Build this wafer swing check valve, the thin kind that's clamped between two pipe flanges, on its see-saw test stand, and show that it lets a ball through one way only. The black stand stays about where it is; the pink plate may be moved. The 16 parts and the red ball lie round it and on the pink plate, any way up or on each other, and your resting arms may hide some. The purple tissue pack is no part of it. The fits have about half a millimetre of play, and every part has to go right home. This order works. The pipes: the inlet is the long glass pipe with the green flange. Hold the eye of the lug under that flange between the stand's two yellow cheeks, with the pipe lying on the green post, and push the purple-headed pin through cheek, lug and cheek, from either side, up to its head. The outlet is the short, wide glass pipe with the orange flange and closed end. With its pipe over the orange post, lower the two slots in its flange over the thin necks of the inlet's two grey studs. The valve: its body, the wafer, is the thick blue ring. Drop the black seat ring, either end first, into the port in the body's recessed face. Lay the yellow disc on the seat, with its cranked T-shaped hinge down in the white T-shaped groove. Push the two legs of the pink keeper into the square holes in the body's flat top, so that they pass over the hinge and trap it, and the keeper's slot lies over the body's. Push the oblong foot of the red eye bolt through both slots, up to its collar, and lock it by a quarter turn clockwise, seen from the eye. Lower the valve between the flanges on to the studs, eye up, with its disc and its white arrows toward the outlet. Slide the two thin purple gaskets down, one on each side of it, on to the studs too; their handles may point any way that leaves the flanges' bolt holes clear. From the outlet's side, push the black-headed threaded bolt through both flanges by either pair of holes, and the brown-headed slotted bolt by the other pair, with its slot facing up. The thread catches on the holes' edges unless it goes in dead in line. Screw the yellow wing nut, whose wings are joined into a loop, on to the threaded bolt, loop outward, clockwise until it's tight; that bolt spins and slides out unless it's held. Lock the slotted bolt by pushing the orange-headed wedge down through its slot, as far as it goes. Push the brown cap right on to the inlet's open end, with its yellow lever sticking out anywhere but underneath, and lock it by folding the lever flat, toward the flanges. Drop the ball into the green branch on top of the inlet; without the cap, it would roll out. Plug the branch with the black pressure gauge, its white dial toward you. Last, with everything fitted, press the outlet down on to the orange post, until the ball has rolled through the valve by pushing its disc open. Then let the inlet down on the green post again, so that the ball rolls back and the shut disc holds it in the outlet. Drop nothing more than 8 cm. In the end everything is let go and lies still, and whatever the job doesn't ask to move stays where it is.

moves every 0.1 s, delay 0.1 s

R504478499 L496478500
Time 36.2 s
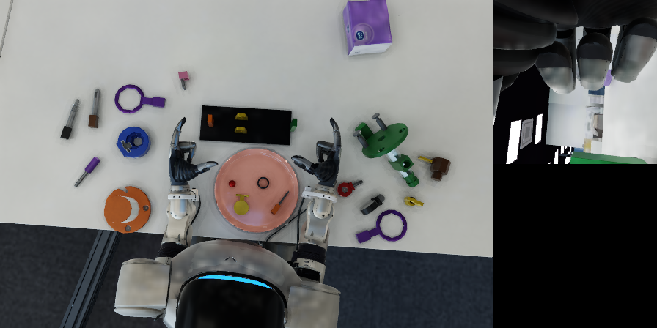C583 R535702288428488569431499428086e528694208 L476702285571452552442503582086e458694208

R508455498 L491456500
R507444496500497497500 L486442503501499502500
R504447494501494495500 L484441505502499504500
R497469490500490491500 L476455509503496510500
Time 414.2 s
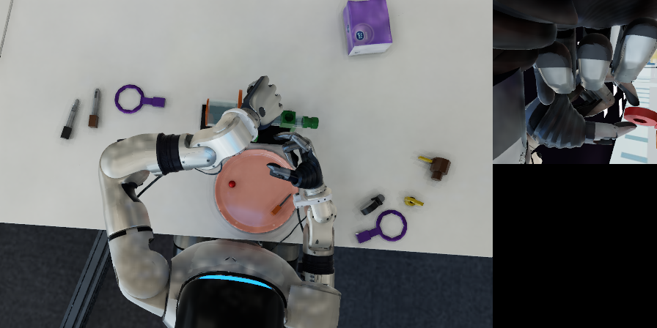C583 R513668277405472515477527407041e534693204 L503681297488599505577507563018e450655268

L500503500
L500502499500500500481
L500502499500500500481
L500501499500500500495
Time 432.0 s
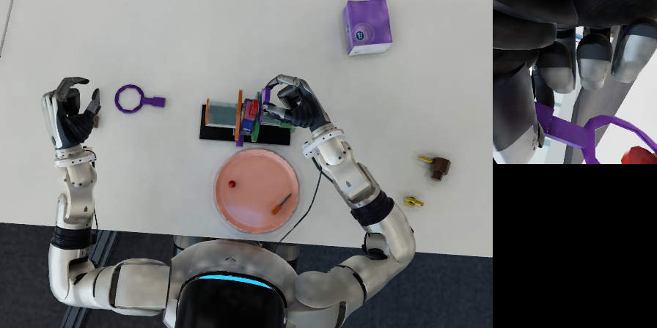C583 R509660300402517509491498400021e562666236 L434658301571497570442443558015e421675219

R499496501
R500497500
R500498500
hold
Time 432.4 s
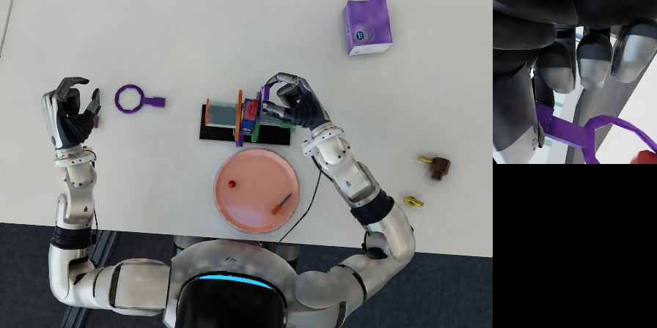C583 R508659300402518509491499400021e561666236 L434658301571497570442443558015e421675219

hold
R499501500499501501490
R498503500498503501490
R498502500498503501490
R498502499
R499502499
hold
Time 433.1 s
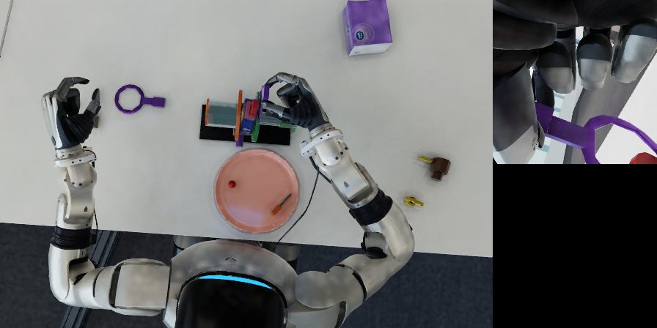C583 R508660301402518512487499401021e561666236 L434658301571497570442443558015e421675219

hold
hold
hold
hold
hold
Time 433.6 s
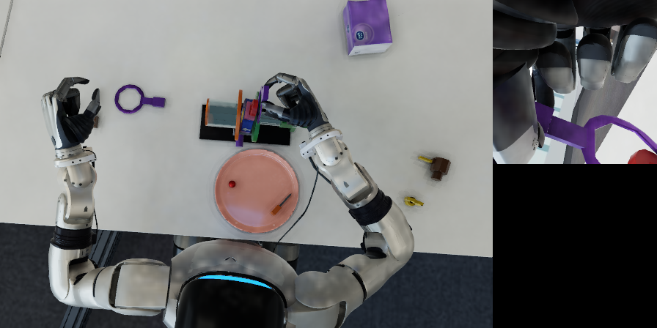C583 R508660301402518512488498401021e561666236 L434658301571497570442443558016e421675219

hold
R499500500
R498499500499501500490
R499501500
R499502500
R500502500
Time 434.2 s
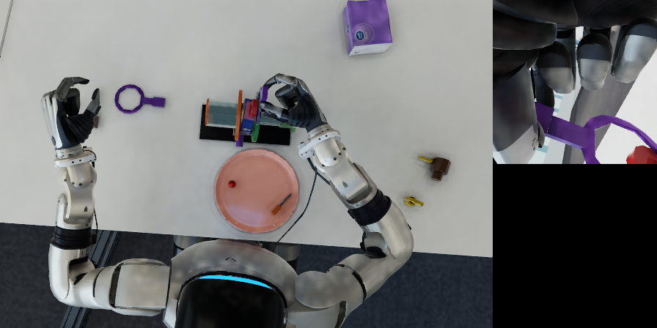C583 R508660300402517512487497401021e561666236 L434658301571497570442443558016e421675219

R500503500
R500504500
R500505500
R500507500
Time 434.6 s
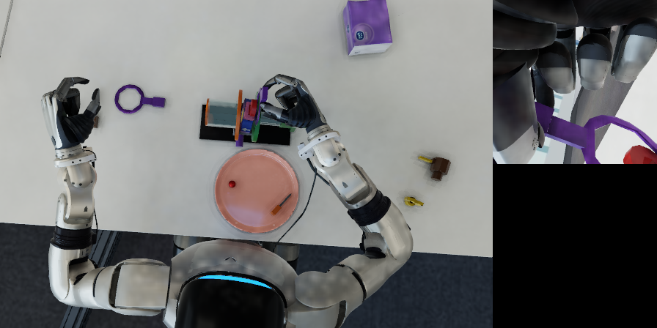C583 R508661300402516512487496401021e561667236 L434658301571497570442443558016e421675219

R500507501
R500505501
R501503501
R501502501
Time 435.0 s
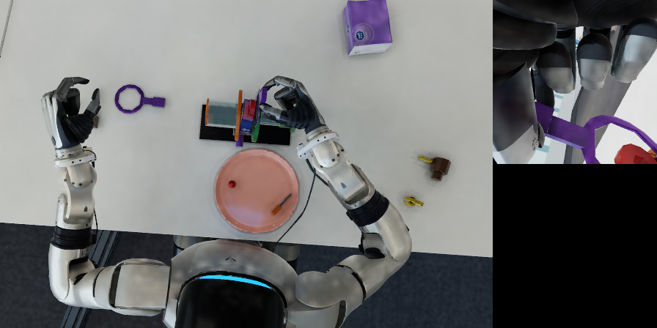C583 R507662300402516512487496401021e561668236 L434658301571497570442443558016e421675219

R501502501
R501502501
hold
hold
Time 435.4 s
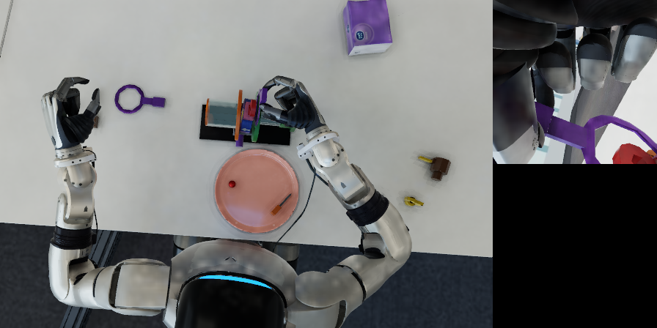C583 R508663300402517512487497401021e561668236 L434658301571497570442443558016e421675219

hold
R500509500
R499518500
R499525501
R498526501
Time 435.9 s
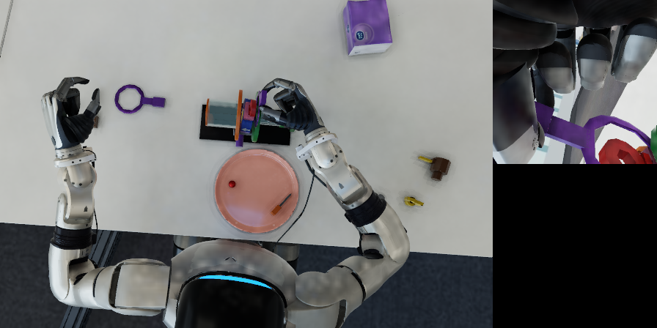C583 R507668300402517512487496401021e560670235 L434658301571497570442443558016e421675219

R498526501
R498524501501500500490
R499517500
R499514500
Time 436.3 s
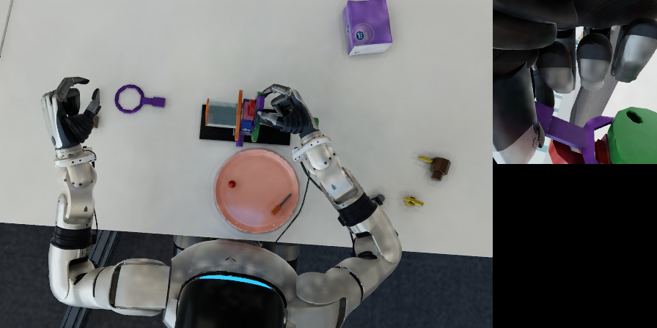C583 R507675300402516512487497401021e558673233 L434658301571497570442443558016e421675219

R499513500
R499513500
R499512500
R499511500
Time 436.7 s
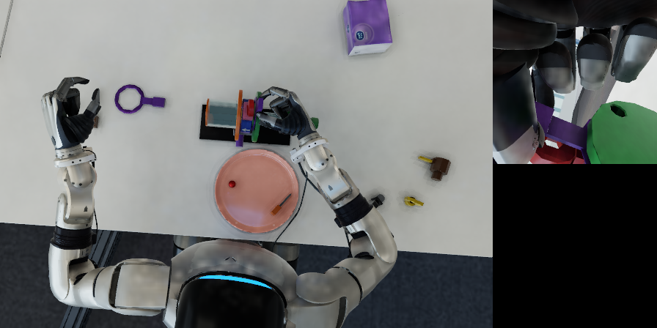C583 R506679301402516512487498401021e557675233 L434658301571497570442443558016e421675219

R500511500
R500511499
R500510499
R500509499
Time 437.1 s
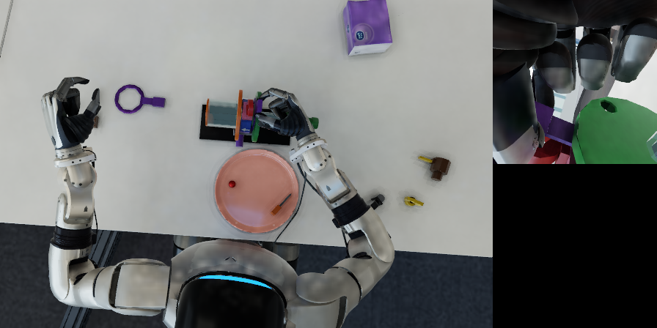C583 R506681301402516512488499401021e556676232 L434658301571497570442443558016e421675219

R500507499
R501504500
R501504500
R501503500
R501503500
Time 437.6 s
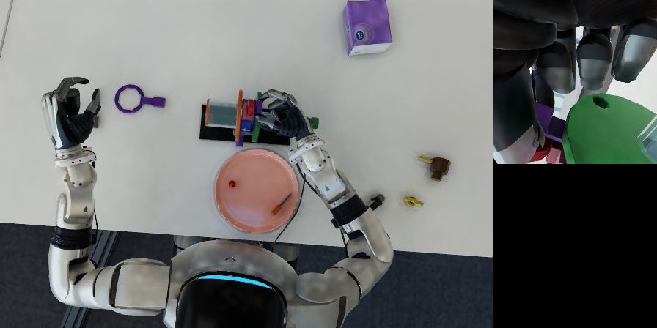C583 R506682300402516512488498401021e556677232 L434658301571497570442443558016e421675219

R501502500
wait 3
R501502500
R502504500501499499490
R502503500
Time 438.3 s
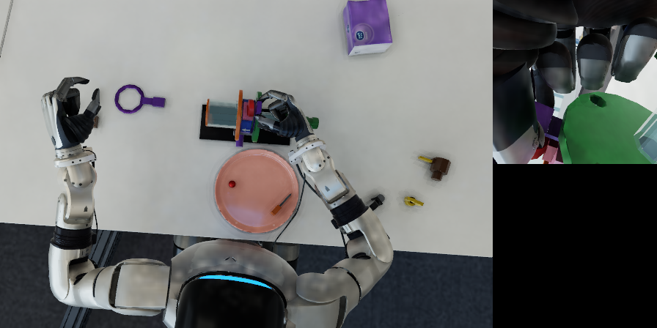C583 R506683300402516512488498401021e556677232 L434658301571497570442443558016e421675219

R501503500
R501502500
hold
hold
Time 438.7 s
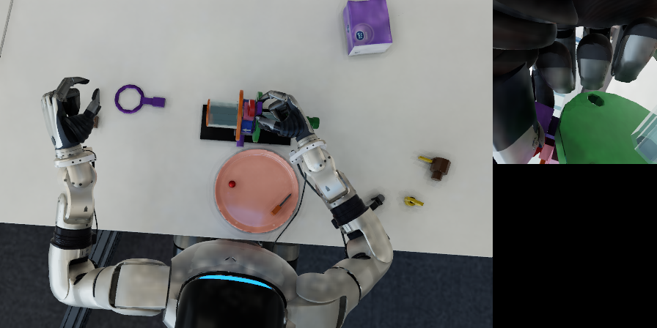C583 R506683300402517511489499401021e556677232 L434658301571497570442443558016e421675219

hold
R501501500500500500514
R501501500500500500513
R501501500500501500511
R496496499
R496495499
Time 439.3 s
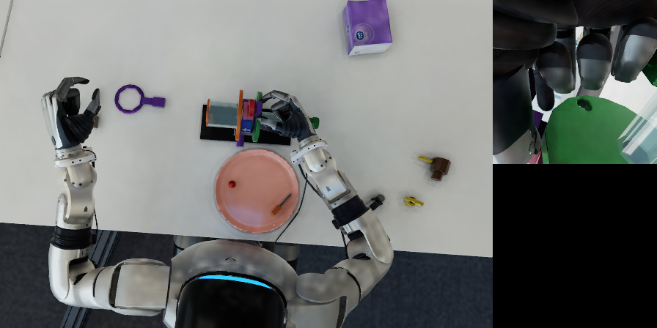C583 R507685301402518513487498401026e556677232 L434658301571497570442443558016e421675219

R496496499
R497497499
R498497499
R498498499
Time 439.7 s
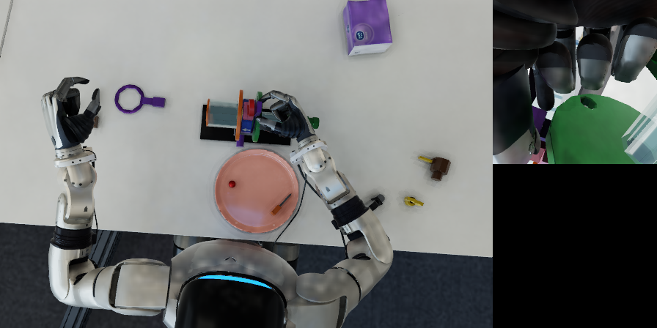C583 R507684300402517512487498401027e556677232 L434658301571497570442443558016e421675219

hold
hold
hold
R511496499 L502511502494502505500
R523493498 L505522504489505509500
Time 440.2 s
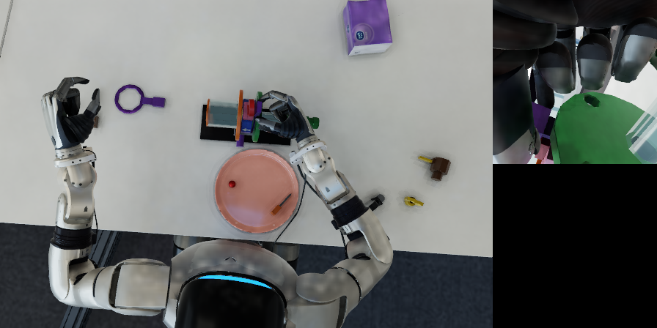C583 R507684300402517512488499401027e557676231 L434658301572499570442443559016e421674219

R526479497501502499500 L506528506486507512500
R522467497503504499500 L505527505487507511500
R517463496503505499500 L505523504489506510500
R517462496503507499500 L505521504490505510500
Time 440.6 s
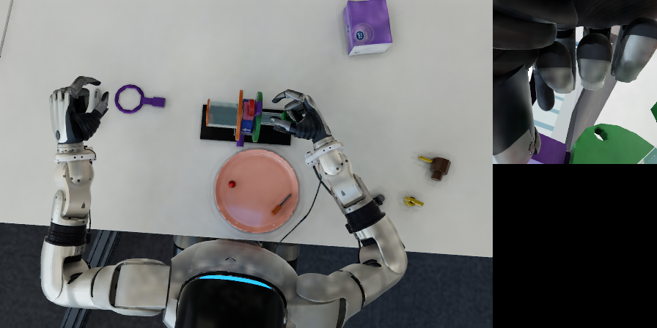C583 R514677299403520514486502401027e561672228 L436666303576517563454446570016e419672220

R519461495504508499500 L505520505490505510500
R521461495504509498500 L504520505490505510500
R523461495505510498500 L504520504490505510506
R525463494505511497500 L503521504490505511506
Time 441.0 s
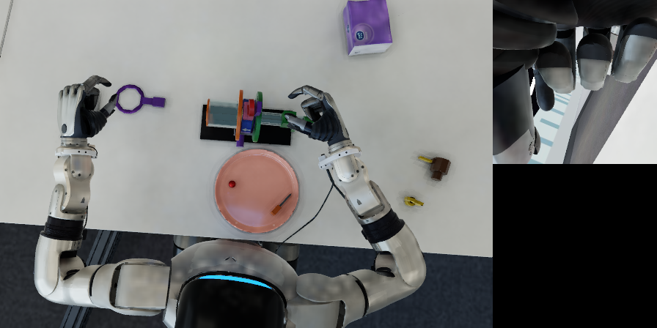C583 R521664297405522524477507403027e566665225 L437673304577533555464450579016e418669222

R526464494505511497500 L504520504490505511500
R528465494506511496500 L503520505490505511506
R530466493506512496500 L504520504490504511506
R530468493507513496500e505484482 L502521504491504512500
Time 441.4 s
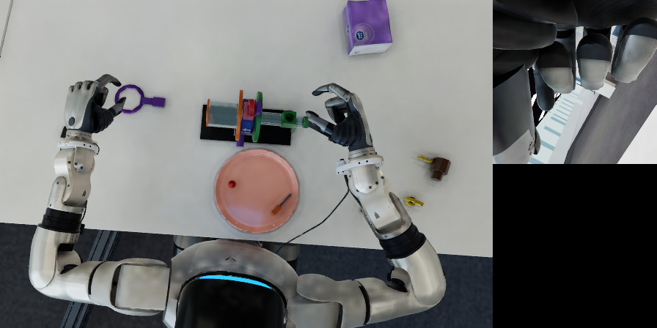C583 R529652294410525536466515407027e569658220 L439679305575548545476456586022e417667225

R532470493508514496500e503487481 L503522504490504513500
R536471493509515496500 L502523505490504514500
R533475494508513495500 L502520504491503512500
R534477493510513495500 L501523504490503513506
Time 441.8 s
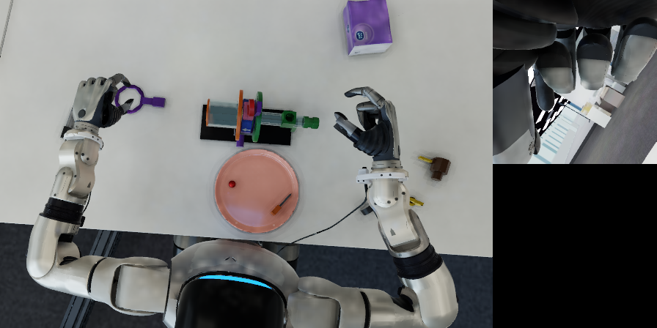C583 R541644291420527553452524416027e570653212 L441687307569564534488464593023e417665230

R538480492511515494500 L502524504489504516506
R531485494509513495500 L501519504492503513500
R532488493510514493500 L500521503492502514500
R537497492510515493500 L501523504491502516500
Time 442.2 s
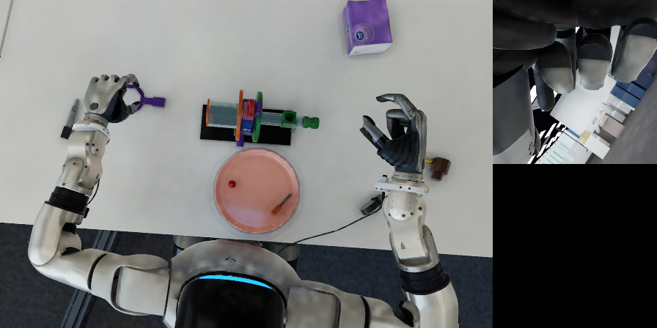C583 R550641288428525564444532424027e570654207 L442693308560576524497472596027e418664234

R531500493508512494500 L502517504493502512500
R529503494509512493500 L501519503493502512505
R533512493508514493500 L501519504493502514505
R532516493507513494500 L502517505494502514500
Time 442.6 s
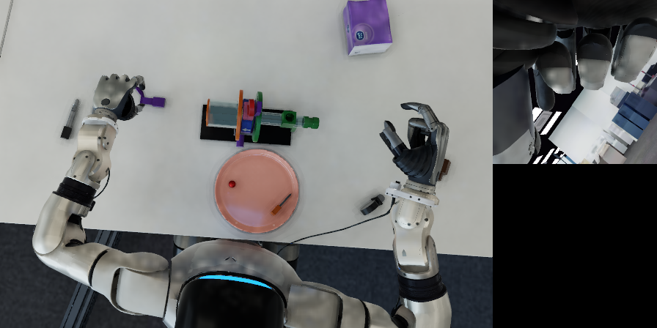C583 R559642285438522576436543436027e568658203 L444699309549586515504480598029e420665238

R529523494505512494500 L501518504495501514500
R524527495504510494500 L501518504495500513500
R524531495503510495500 L502516505496500513500
R518525497502507495500 L500511504497500510500
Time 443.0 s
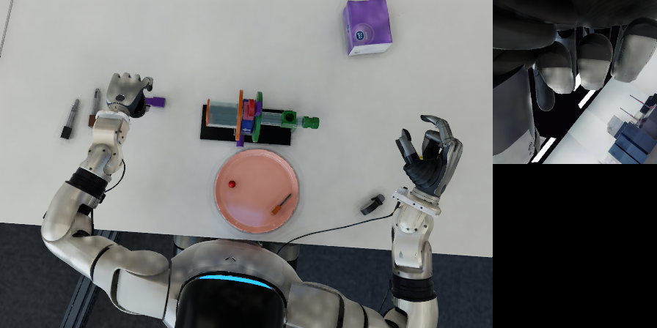C583 R568650283450518585430550448027e566664199 L445705310536593508509488599029e422666243

R511515498500504497500 L501513504497501512500
R505507499 L502514505496501514500
R503503499 L503515505496501514500
R503503499 L500509504498500510500
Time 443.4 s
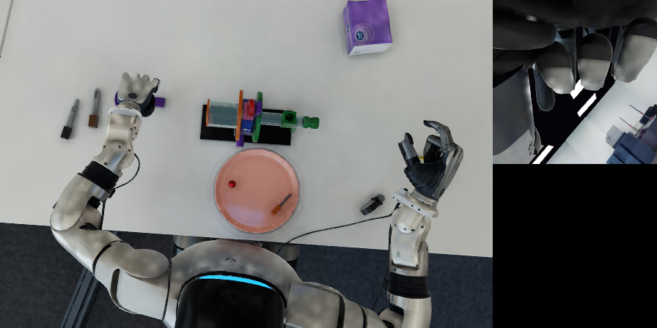C583 R571654283454518587430553452027e565667199 L446710311523597503512494599029e425668246

R503503499 L500507504499500508500
R503503499 L501506505500500508500
R503502500 L502506505499500508500
R502501500 L501506505499500508500
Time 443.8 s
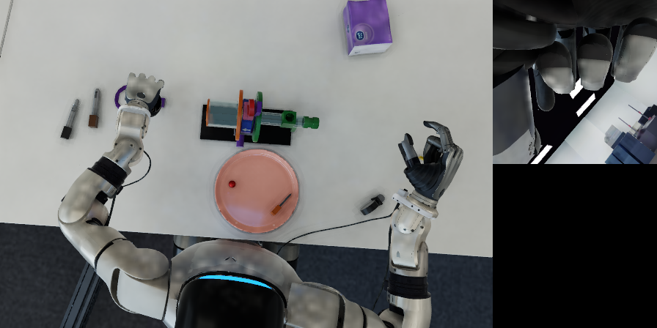C583 R571654282454519587430553452027e565667199 L447713311513599500513498599029e428669249

L501505505500500508500
L502506505500500508500
L501502504500500506500
L501499504501500504500
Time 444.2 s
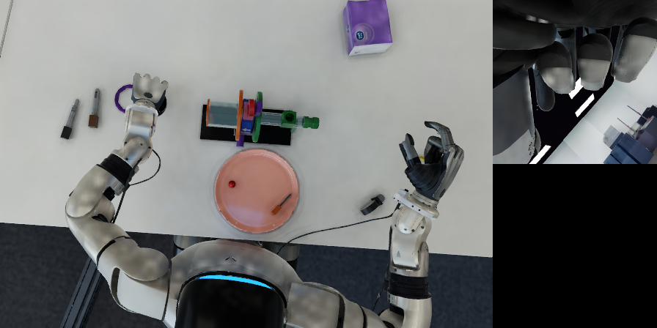C583 R572655282455519587430553452027e565667199 L447716311505600498513501599029e430670251

L500497504
L501496504
L502497504
L502496504
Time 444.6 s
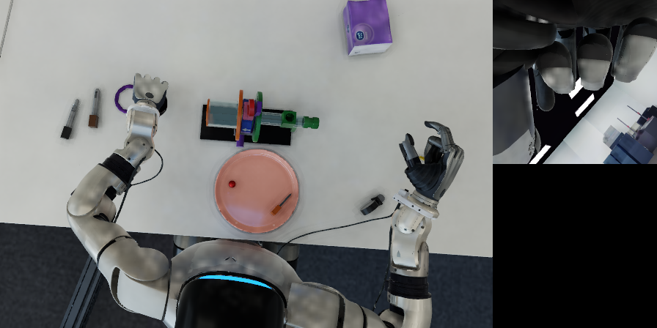C583 R572655282455519587430553452027e565667199 L447717311503600498512502599029e430670251

L501497503
L500498502
hold
hold
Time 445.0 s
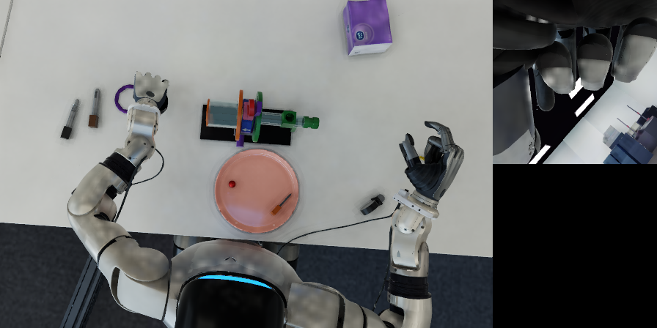C583 R572655282455519587430553452027e565667199 L447716312502600499513501599029e431670251

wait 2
L501505500
L501509500
L501511500
L500510500
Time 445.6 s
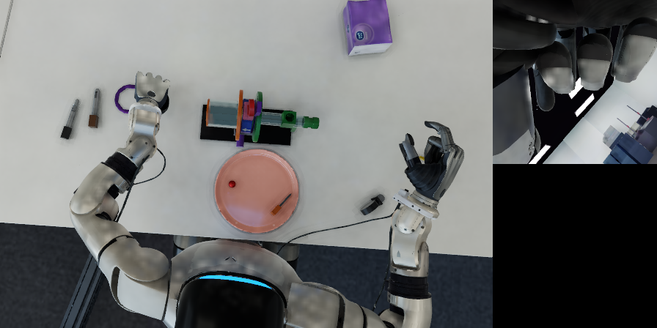C583 R572655282455519587430553452027e565667199 L447717313503600499512500599029e431671252

L500510499
L499510499
L499510499
L499509498
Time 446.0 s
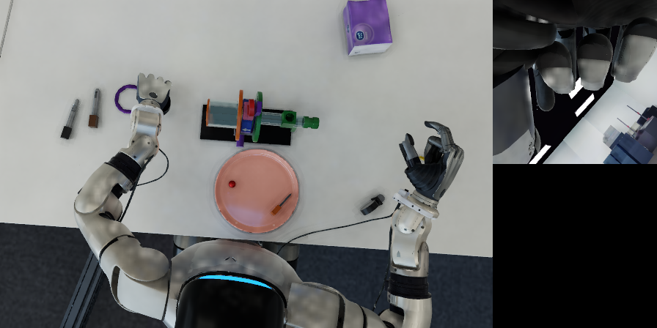C583 R572655282455519587430553452027e565667199 L448720313503600499512500599029e433672252

L499507498
L499504498
L500503499499501500469
L500502499499501500469
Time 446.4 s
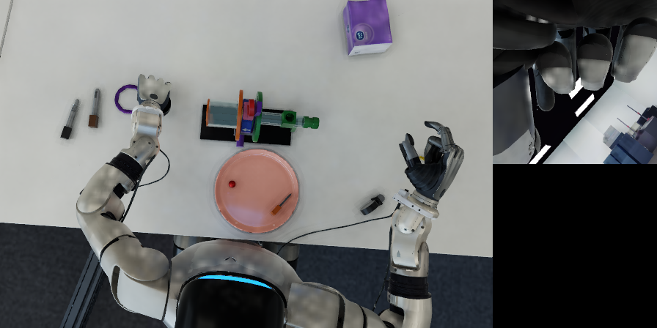C583 R572655282455519587430553452027e565667199 L447721313502600499512500599025e433673252

L500502499499501500483
L500502499499500499483
L500502499500500499483
L501501498
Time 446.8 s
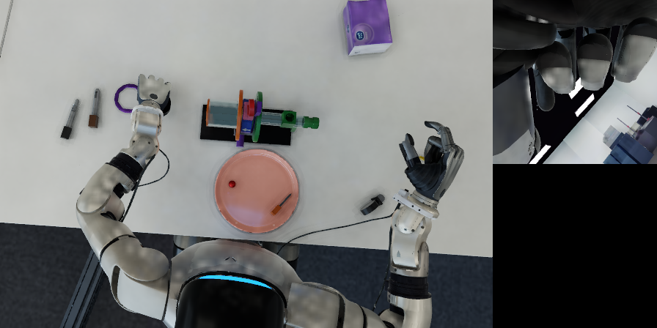C583 R572655282455519587430553452027e565667199 L447722313502600499513500599021e433673252

L500501498
hold
hold
hold
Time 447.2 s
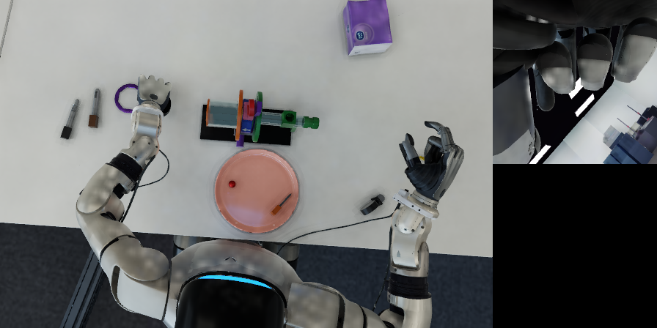C583 R572655282455519587430553452027e565667199 L447722313502600500513500599021e433673252

L499486499
L499471499
L499454500500500492490
L501444501501500484490
L507442500500500479490
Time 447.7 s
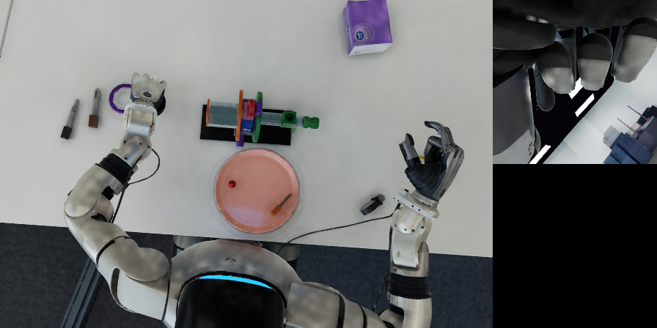C583 R572655282455519587430553452027e565667199 L446713311507600496512503599021e429669250

L513445499500500476490
L517449498500500476490
L517449498500499475490
L520452497500499476490
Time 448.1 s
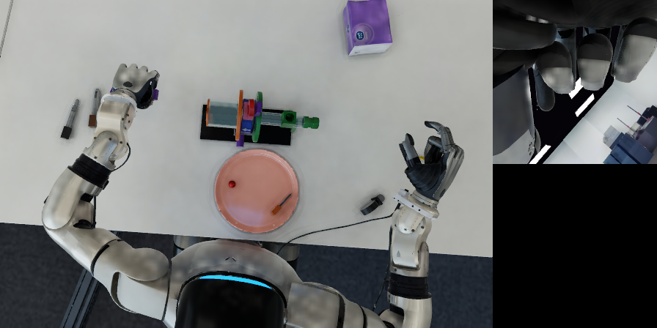C583 R572655282455519587430553452027e565667199 L449696310532594494512502599021e424662248

L520453496500499476490
L522456496500499476490
L523457496500499476490
L526459495500498476490
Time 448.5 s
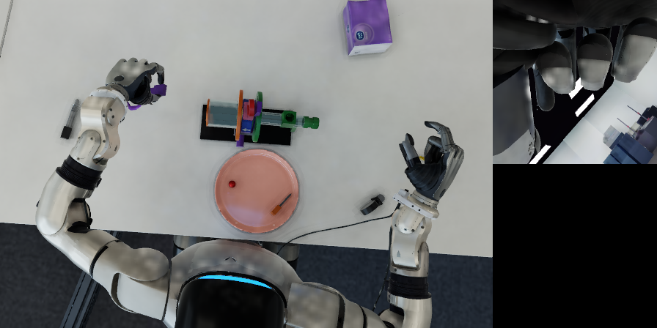C583 R572655282455519587430553452027e565667199 L457682308557581492512502599021e423660247

L528460495500499476490
L531462494500499476490
L532464494500498476490
L535467493499498476490
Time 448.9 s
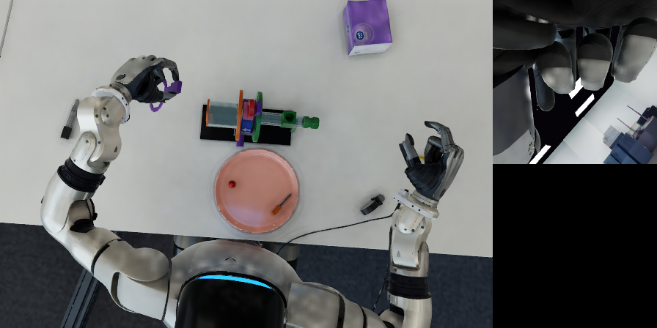C583 R572655282455519587430553452027e565667199 L469670305580559490512501599021e425662249

L536468494499498476490
L536472494500498478490
L535475494500498479490
L526481496500498485490
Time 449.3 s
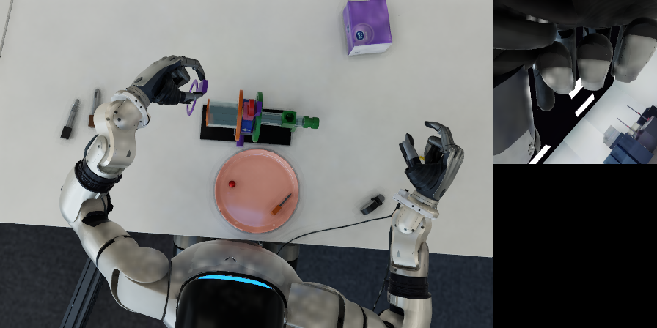C583 R572655282455519587430553452027e565667199 L481662302592538489511501599021e429666253

L524484497500498487490
L522487497500497489490
L523489496500498489490
L518490497501498491490
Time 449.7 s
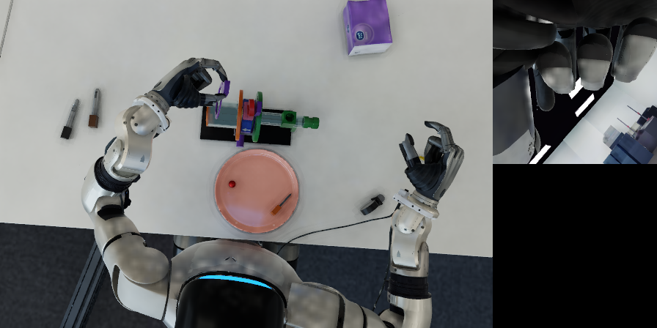C583 R572655282455519587430553452027e565667199 L491658300597520490510501599021e436670256

L513492499501499493490
L511495500501499495490
L509498500501499496490
L509499499501499497490
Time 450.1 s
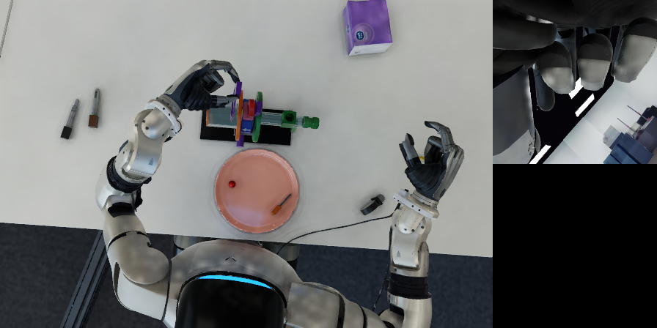C583 R572655282455519587430553452027e565667199 L495657299599513490509501600021e441673258

L509500499501499498490
L509501499501499498490
L509502499501499498490
L508502500502499498490
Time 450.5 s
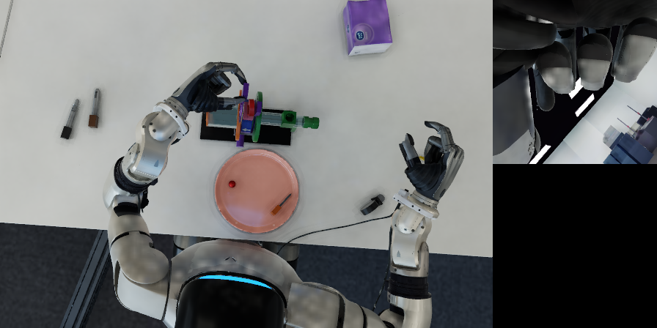C583 R572655282455519587430553452027e565667199 L498657299599510491509501600021e443675258

L505500500
L503499500
L502498500
L502498500
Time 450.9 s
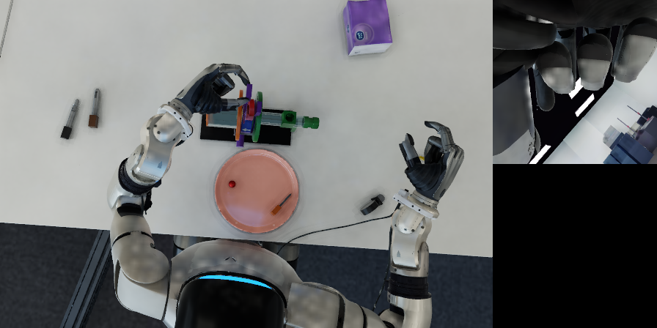C583 R572655282455519587430553452027e565667199 L499658299599508491509501600021e444676257

L502499500
L501499500
L501498501
hold
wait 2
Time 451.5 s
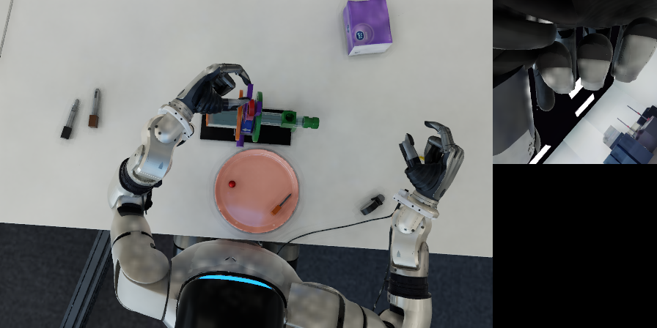C583 R572655282455519587430553452027e565667199 L499658299599509492509500600021e444676257

hold
L499500500
L498500501
L497502501
L496504501
L497506501
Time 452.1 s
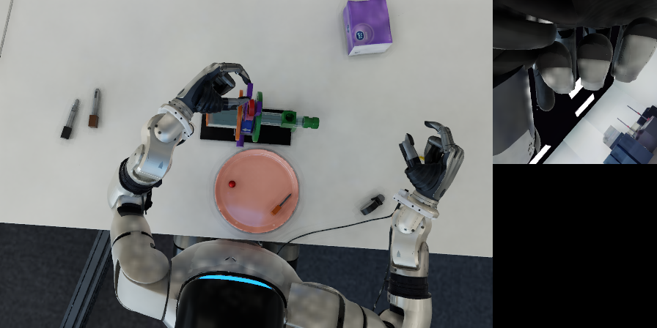C583 R572655282455519587430553452027e565667199 L499658299599509491509499600021e444676257

L497506501
L498506500
L498507500
L498509500
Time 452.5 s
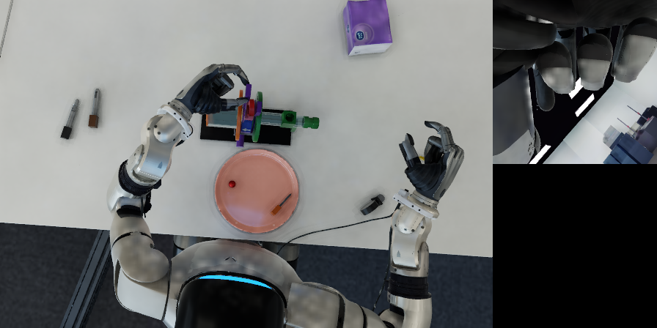C583 R572655282455519587430553452027e565667199 L499660299599508492509499600021e443677256

L499511500
L499511500
L499510500
L499507500
